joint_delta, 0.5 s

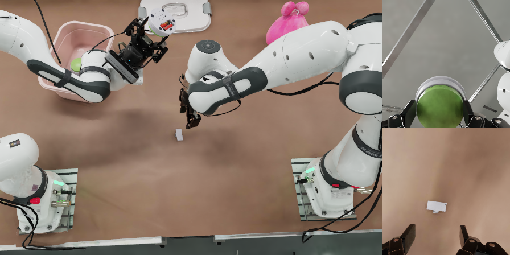R joints 52 10 11 -132 24 146 117, 210 -16 129, -19 22 -96, -95 -28 12, 64. L joints 25 48 -62 -133 -111 81 -126, 358 51 456, 1 -57 82, -57 -68 -46, 66. Camera -272 -23 1195, 39 -1 -92, -5 -100 -1

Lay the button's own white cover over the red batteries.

R653630405590237500876501 L495505501505500497498461
